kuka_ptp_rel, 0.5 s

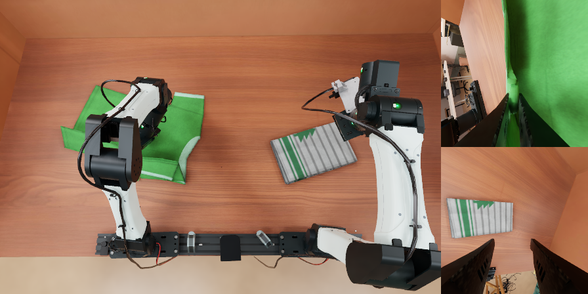R joints -6 80 81 -69 14 -30, 299 -322 240, 34 -28 -90, 29 -88 38, 58. L joints -8 122 84 -82 -29 -71, 286 296 67, -38 53 -76, 71 -37 -60, 11. Camera 12 12 890, 32 1 -95, 0 -100 -1

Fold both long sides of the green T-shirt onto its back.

R: GRIP(58.7)
L: PTP_REL {A1 -0.36, A2 2.06, A3 0.98, A4 -0.24, A5 -0.25, A6 0.32}
L: GRIP(5.7)
